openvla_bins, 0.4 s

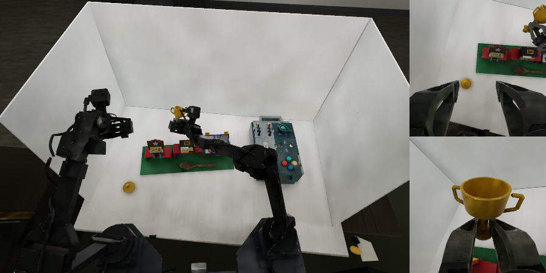R -134 -78 1085, -50 -43 75, 80 11 59, 15. L -299 -10 768, -8 14 99, 99 -11 10, 50. Camera 1059, 1 -57 -82

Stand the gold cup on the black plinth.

141 144 111 168 162 106 0 128 128 128 128 128 128 193
